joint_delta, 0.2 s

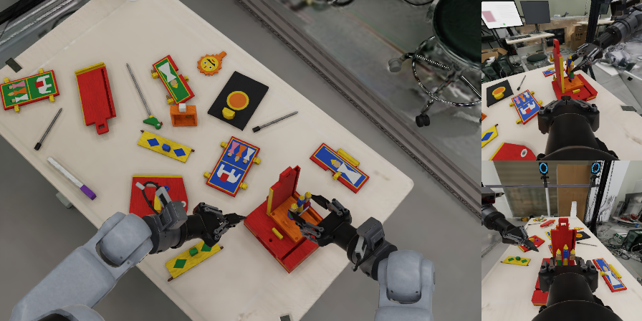R joints -21 88 -20 57 8 -12 -56, 508 245 123, 2 88 -47, 100 -2 1, 56. L joints 95 -69 -49 -112 -11 24 28, 402 310 98, 78 -27 -56, -33 -95 0, 0. Camera 106 -6 1335, 28 31 -91, 74 -67 0

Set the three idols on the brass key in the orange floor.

R504499483486519510509485 L501500501500500500500500
